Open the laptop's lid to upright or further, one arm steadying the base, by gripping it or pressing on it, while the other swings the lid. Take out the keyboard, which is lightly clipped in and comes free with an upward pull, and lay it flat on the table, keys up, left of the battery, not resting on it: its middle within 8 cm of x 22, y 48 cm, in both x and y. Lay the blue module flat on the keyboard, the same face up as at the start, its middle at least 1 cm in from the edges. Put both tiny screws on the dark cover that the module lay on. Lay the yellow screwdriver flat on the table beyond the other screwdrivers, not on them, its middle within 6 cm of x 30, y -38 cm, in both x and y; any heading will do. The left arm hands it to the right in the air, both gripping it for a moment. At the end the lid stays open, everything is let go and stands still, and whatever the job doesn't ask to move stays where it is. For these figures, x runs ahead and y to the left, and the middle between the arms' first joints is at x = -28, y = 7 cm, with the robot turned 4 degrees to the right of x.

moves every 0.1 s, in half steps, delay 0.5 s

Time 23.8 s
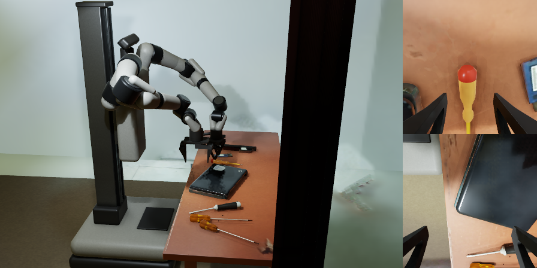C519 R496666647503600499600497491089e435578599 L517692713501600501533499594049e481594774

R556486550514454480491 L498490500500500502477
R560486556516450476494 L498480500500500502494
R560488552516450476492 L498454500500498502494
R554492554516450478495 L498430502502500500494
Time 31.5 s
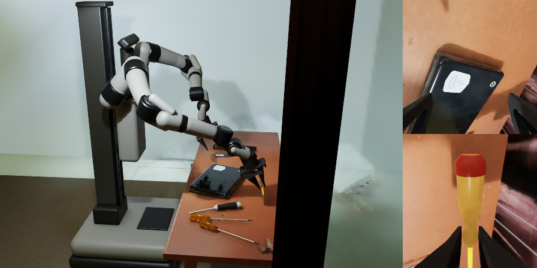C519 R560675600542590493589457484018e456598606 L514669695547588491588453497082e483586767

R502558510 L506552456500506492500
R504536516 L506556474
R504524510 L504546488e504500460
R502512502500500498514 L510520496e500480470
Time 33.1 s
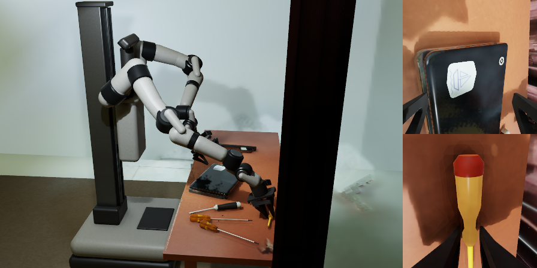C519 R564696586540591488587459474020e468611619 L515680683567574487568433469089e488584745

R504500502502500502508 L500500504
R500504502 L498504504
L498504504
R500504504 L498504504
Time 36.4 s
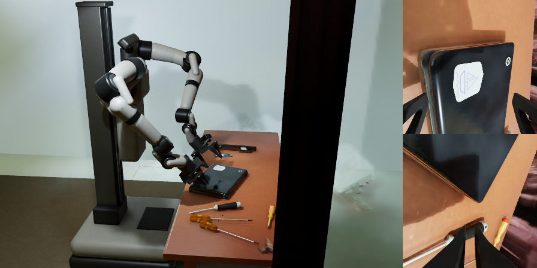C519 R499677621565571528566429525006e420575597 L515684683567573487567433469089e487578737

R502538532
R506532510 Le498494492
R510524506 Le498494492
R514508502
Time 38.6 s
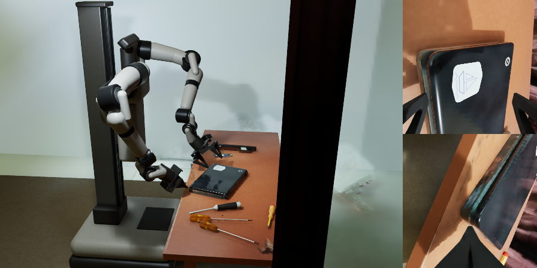C519 R484690636566565538557424532000e422584596 L516683683568573487567432469089e487577736

L504506496
L502506498
L504504498
L500500500
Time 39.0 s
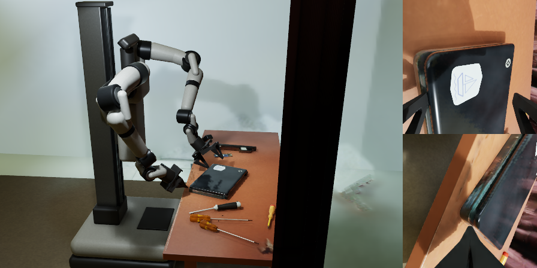C519 R484690636566565538557424532000e422584596 L516684682567573487568433470090e487578735

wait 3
L500500498500500500473
L500500498500500500473
L506492498500500500485
L510480494
L512468492
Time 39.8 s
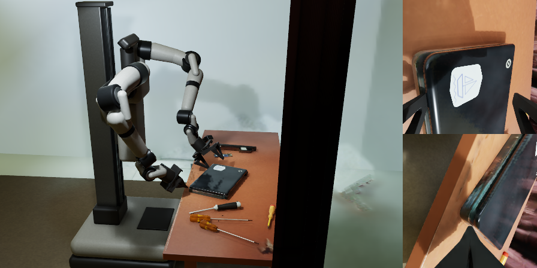C519 R484690636566565538557424532000e422584596 L517685682567573487568433469090e487578735

L512462492
L510472492
L508484492
L506490492
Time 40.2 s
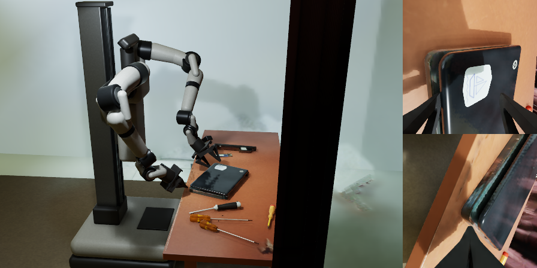C519 R484690636566565538557424532000e422584596 L516685683566574488569434469063e487578735

L506490492
L506490492
L506490492
L504494494
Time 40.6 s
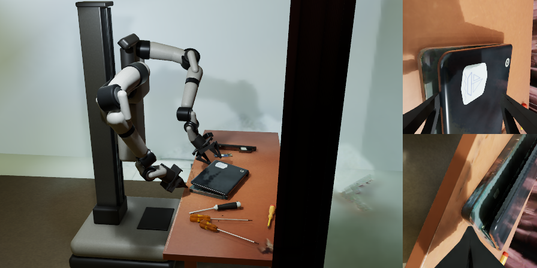C519 R484690636566565538557424532000e422584596 L516682683566574487568434469064e486575736

L504494494
L504494496
L504496496
L502496496
R508500508 L502496496
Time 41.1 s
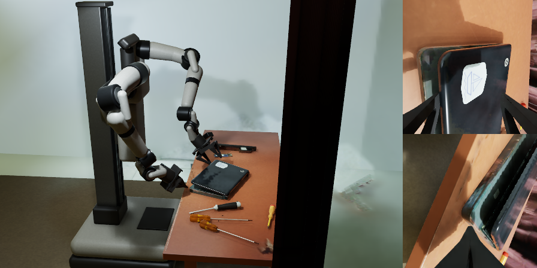C519 R484690636566565538557424532000e422584596 L517681682566574487568434469064e486575736

R514504514
R518506514
R512510512
R508512508
R506514506
R506516506
R506518502e498520494
R506518502e496522494
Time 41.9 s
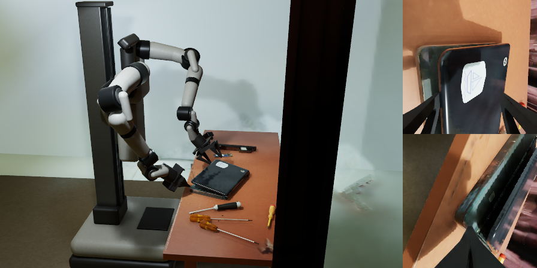C519 R487690638566564539555423532000e423585596 L517680682566574487568434469064e486574736

R496518508
R492516508
R494514502
R496514502
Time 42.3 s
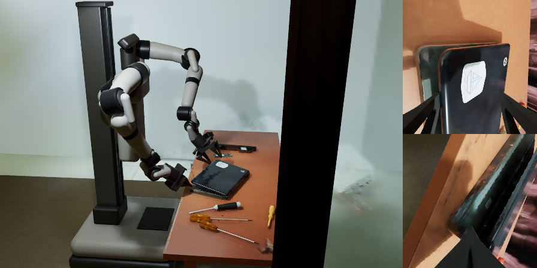C519 R491691640567563539555423532000e424588596 L517680682566574487568434469064e486574736

R496514504
R496518504
R494516502
R492516502
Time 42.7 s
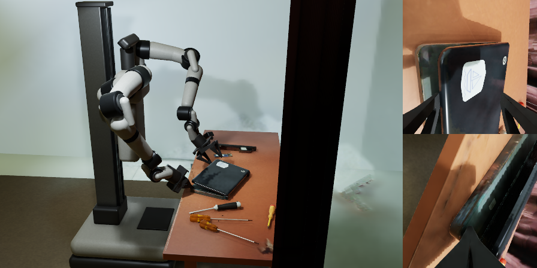C519 R491693640567564538556423532000e424590595 L517680681566574487568433469064e486574736

R492516502
R492516500
R492518502
R492518500
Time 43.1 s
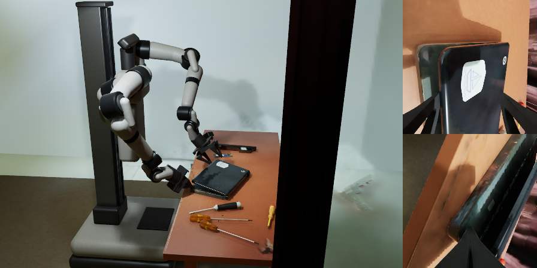C519 R491693641567563539555422531000e424590595 L517680681566574487568433469064e486574736

R492518500
R492518500
R492518500
R492518500
R492518500
R492518502
R492518500
R492518500
R492518500
R492518500 L504490498
R492518500 L508480496
R492518500 L512468494
R492518502 L518460490
R492518500 L524454488
R492518500 L530446484498500496500
R490518500 L540438480496500492500e480454490
R490518500 L544434478494500490500e478452488
R490520500 L554432474494498490500
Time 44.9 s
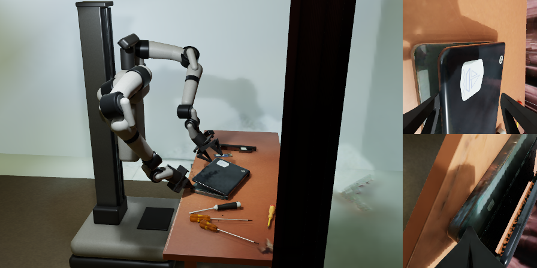C519 R491693641567563539555422531000e424590595 L518677681566574487568434469064e485571736

R490520500 L558436472494498490500
R490522500 L572434462492500486500
R490520500 L572442462492500488500
R490520500 L576456458494500488500e490490462
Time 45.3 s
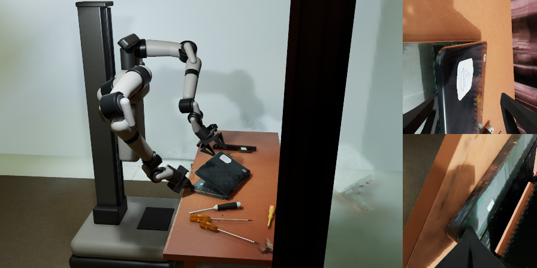C519 R491693641568563539554422531000e424591595 L524666678569571486565431469064e482565735

R490520500 L578466456494500488500e490498452
R490520500 L576480452494500490500
R490520500 L572498456494500494500
R490520500 L568514460496500496500
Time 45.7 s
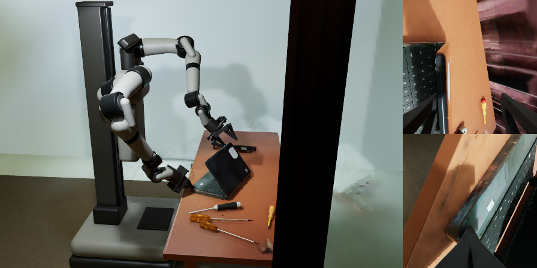C519 R491693641568562539554422531000e424591595 L537655673575564484559424473064e480560732

R490520500 L556528464e498540440
R490520500 L536532470e492530442
R490520500 L520526474500502506500
R490520500 L502520482498502506500
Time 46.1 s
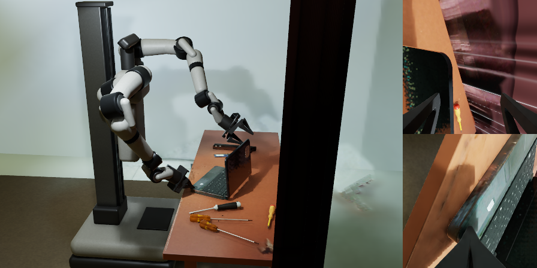C519 R491693641568562539554422531000e424591595 L555648664582555481550417477064e480562723

R490522500 L490520492500502508500
R490520500 L490514498500500506500
R490520500 L488514498500500506500
R490520500 L490514498500500506500
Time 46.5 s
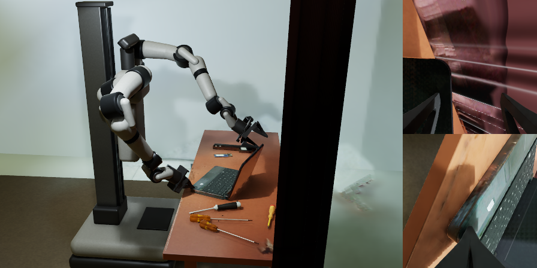C519 R491693641568562539554422531000e424591595 L566650659583552481548415478064e480569716

R490520500 L490514500500500506500
R490520500 L492512498
R490520500 L496506500
R490518500 L496504500
R490518500
R490518500
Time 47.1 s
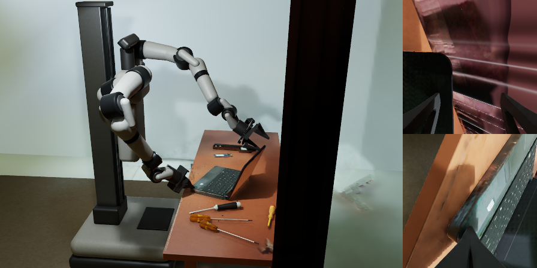C519 R491693641568562539554422531000e424591595 L566652658582553480549416478064e480570715

R490502500498500504514 L488506512
R490486500498500504507 L474510522
R496458498498504506510 L448518550
R498438496498506508500 L436520578
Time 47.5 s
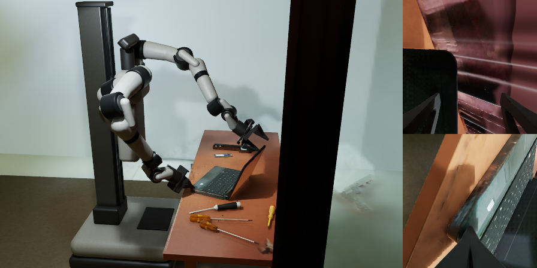C519 R491693641568562539554422531000e424590595 L565652658582554480550416478064e480570715

R514450492498516516514 L414538584506496500491e498468548
R520478490498524524511 L408544574506498502491
R526496494498536534520 L396554551506502506483
R532500498500542542515 L390564541506502508488
R542494502500544542522 L398560537508502508482
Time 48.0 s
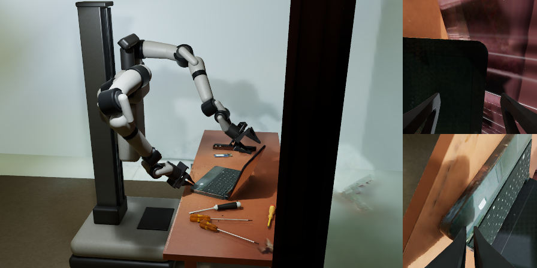C519 R491685641567565537556424531010e422585595 L552659664579556478552418478064e480567720

R538496506500542542515 L400564534508502510490e522542524
R532498510500542542522 L432544522504502506491e522542526
R536498510500542542515 L456528512
R536498514502542542523 L490502500
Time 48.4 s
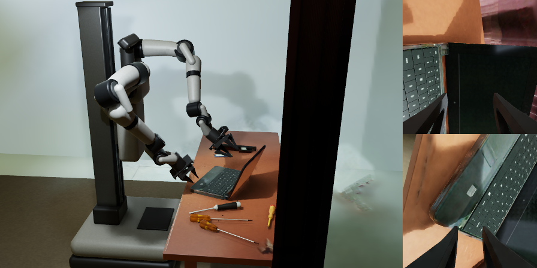C519 R495683639556580521579441515033e422581596 L531670675576561479556421474041e481565726

R538500510502544542516 L502496502
R532504504500540540520 L504496502
R530504510502534536513e576528532 L506496502e508516518
R520520510502522524510 L506494502e510518522
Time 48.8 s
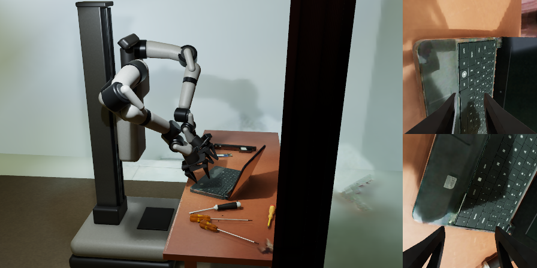C519 R503683638533594505594467488060e430585597 L514681680571567481561427470027e484570729

R516534508500514514500 L506494498
R502544506500506508500 L504496498
R494546506502502506500 L502496498
R494528502 L502498498
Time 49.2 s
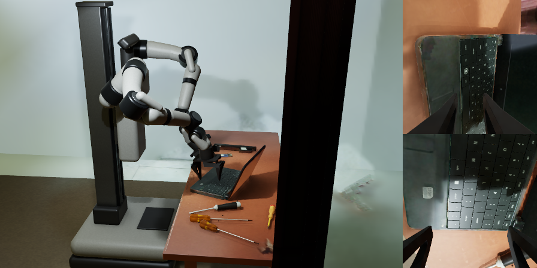C519 R509683638507600499592494461086e443592600 L514681681572567481561427470027e484572730

R496514500 L502498498e504512512
R500506502 Le504510510
R500504502
R500504502
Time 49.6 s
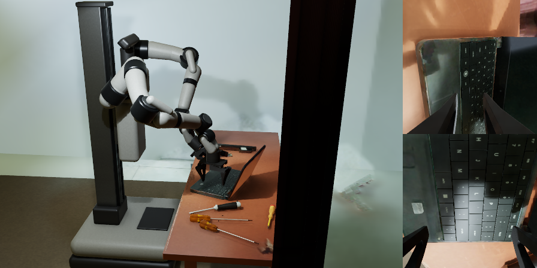C519 R511689639501600499589499455089e449596603 L515681681573566481560426471027e485573732

hold
hold
hold
hold
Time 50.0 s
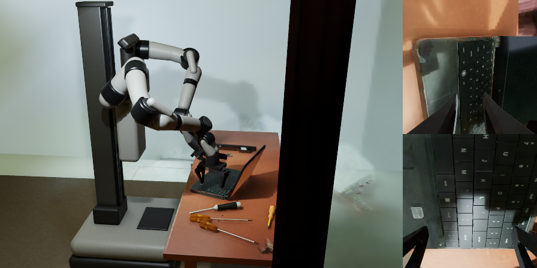C519 R510690639500600499589500455089e449598603 L515681680573566481560425471027e485574733

hold
hold
hold
R502504498
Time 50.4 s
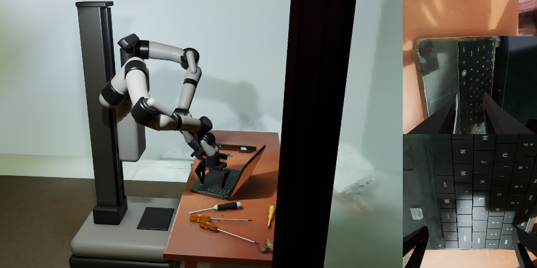C519 R511690639500600499589500455089e450598603 L515681681573566481560425471027e486574733

R506506496498500498500
R506510496
R508510496498500496500
R504510496
R502508498
R502504498
R502504498
hold
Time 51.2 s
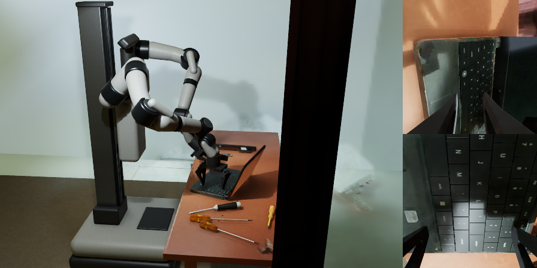C519 R512692638501600499589499455089e450599604 L515681681573566481560425471027e486574733

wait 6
R502506498
R502510498
R502512500
R502514498500502500481
R504514496500500500481
R498512496500500500489
R506512494e500508500
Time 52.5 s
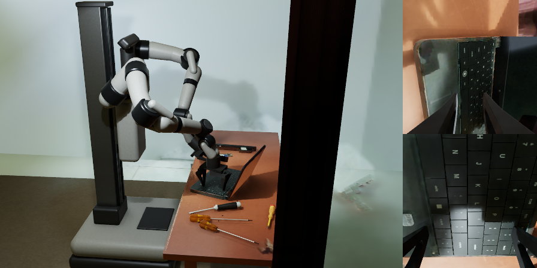C519 R512693638502600498589498455089e450600604 L515681681573566481560425471027e486574733

R504508494502500504500
R502506494504500510500
R504504492506500512500
R502504494506500512500
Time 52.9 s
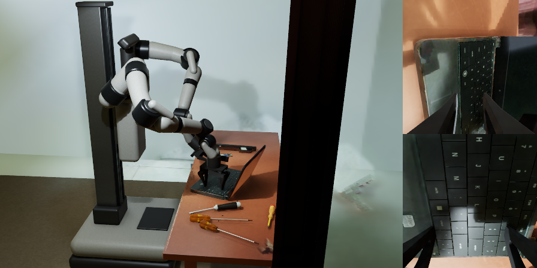C519 R512693639501600499589499455072e450600604 L515681681573566481560425471027e486574733

R500504494506500512500
R500504496504500514500
R498506496504500514500
R498508496504500514500
